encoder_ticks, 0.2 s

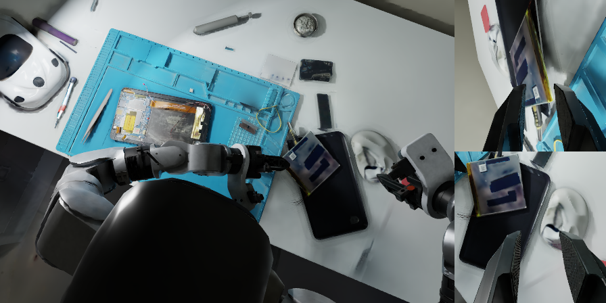R joints -14 -76 -7 -16 23 54 70, 249 -237 143, 28 41 -87, 81 -58 -1, 31. L joints -24 30 -53 -11 65 -11 -27, 205 -77 31, 32 -79 -52, -17 49 -85, 22. Camera 94 -8 709, 15 6 -99, 38 -92 0
1884,1184,1973,1861,2315,2660,2850,31,1773,2390,1446,1923,2784,1924,1741,22

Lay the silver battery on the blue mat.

1884,1184,1973,1861,2315,2660,2850,32,1767,2376,1441,1949,2789,1925,1754,24
